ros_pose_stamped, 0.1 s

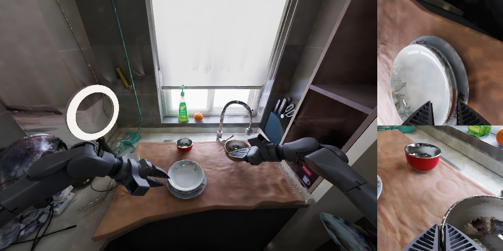R 596 -210 100, 55 57 -61, 77 -63 11, 6. L 437 136 107, 35 -53 -77, -45 62 -64, 30. Base. Camera 51 25 650, 84 0 -55, 0 -100 0
right_pose: {position: {x: 0.5960, y: -0.2101, z: 0.1001}, orientation: {x: -0.802, y: -0.404, z: -0.416, w: 0.143}}
right_gripper: {position: 0.0056}
left_pose: {position: {x: 0.4369, y: 0.1359, z: 0.1068}, orientation: {x: -0.286, y: 0.896, z: -0.326, w: 0.094}}
left_gripper: {position: 0.0296}
base: {forward: 0.0000, left: 0.0000, turn_left: 0.000}

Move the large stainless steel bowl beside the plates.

right_pose: {position: {x: 0.5954, y: -0.2082, z: 0.1034}, orientation: {x: -0.802, y: -0.404, z: -0.416, w: 0.143}}
right_gripper: {position: 0.0000}
left_pose: {position: {x: 0.4371, y: 0.1362, z: 0.1069}, orientation: {x: -0.287, y: 0.896, z: -0.326, w: 0.094}}
left_gripper: {position: 0.0305}
base: {forward: -0.0001, left: 0.0001, turn_left: 0.000}
